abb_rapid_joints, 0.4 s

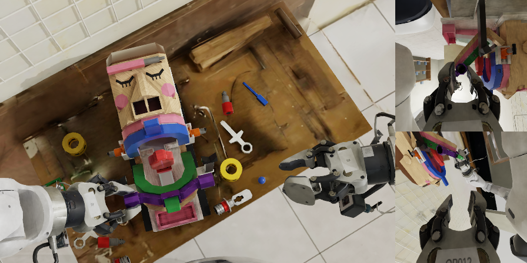R joints -56 -3 13 -113 153 45 13, 274 -162 338, 14 96 -25, -89 23 38, 36. L joints 21 -42 28 -99 -135 20 -2, 317 83 215, 2 -71 -71, 100 2 1, 25. Camera 175 1 1114, 25 -6 -97, -25 -97 0
T_ROB_R: MoveAbsJ [-56.1,-2.6,12.6,-112.6,153.1,45.0,12.5], vmax, fine, tool0;
T_ROB_R: g_MoveTo 36.4;
T_ROB_L: MoveAbsJ [21.3,-42.1,27.7,-99.0,-135.2,19.6,-1.9], vmax, fine, tool0;
T_ROB_L: g_MoveTo 24.7;

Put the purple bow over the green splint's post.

T_ROB_R: g_MoveTo 24.6;
T_ROB_L: MoveAbsJ [21.4,-42.1,27.6,-99.1,-134.8,19.3,-1.9], vmax, fine, tool0;
T_ROB_L: g_MoveTo 35.9;
